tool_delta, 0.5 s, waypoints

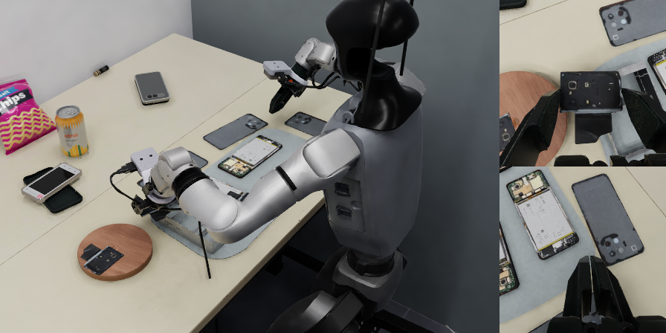R 59 845 1334, -58 77 -26, -40 1 92, 2. L -194 849 986, -29 82 50, 85 -2 53, 66. Camera 910, 0 61 79, 100 0 0

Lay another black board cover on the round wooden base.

R500500500500500500499 L502386504527504467493
